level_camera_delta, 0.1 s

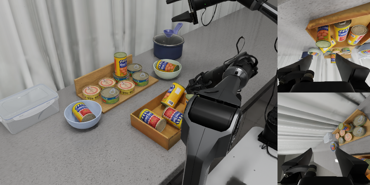R 118 272 913, -94 35 3, 34 92 20, 68. L 202 474 724, -32 71 63, -87 4 -49, 68. Camera 623, 0 57 82, 100 0 0

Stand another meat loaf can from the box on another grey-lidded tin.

R500500500500500500501 L498513505498501505501
